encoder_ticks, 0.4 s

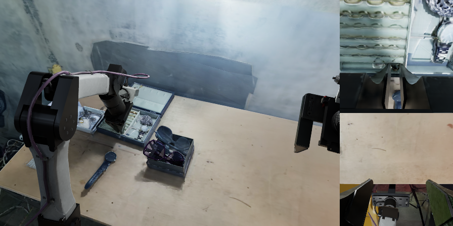R joints -11 85 109 -86 -6 -10, 278 -272 317, 48 2 -88, 2 -100 -1, 87. L joints 9 114 79 -39 3 9, 390 287 36, 28 -1 -96, -2 -100 1, 14. Camera -85 -79 717, 65 24 -72, 34 -94 0
1921,3019,3294,1069,1975,1930,87,2149,3341,2945,1602,2086,2155,14

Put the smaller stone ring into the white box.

1921,3019,3294,1069,1975,1930,87,2148,3319,2999,1531,2081,2155,0
